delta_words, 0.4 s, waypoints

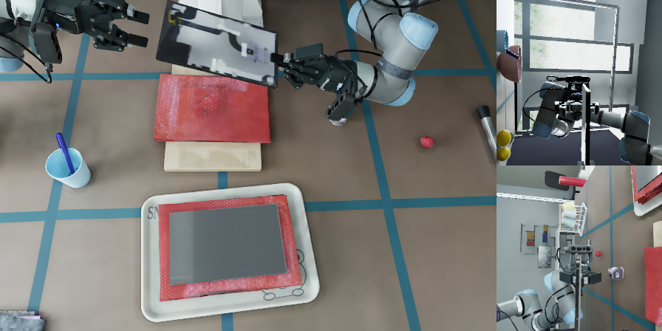R -178 518 520, 97 25 -5, -25 97 1, 60. L 85 577 510, -97 -25 5, 25 -97 -1, 6. Camera 799, 4 91 41, 100 -5 0

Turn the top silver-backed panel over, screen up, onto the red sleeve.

R right 35 down 6 near 1 tipright 1 open 1 L down 1 tipaway 0 close 5
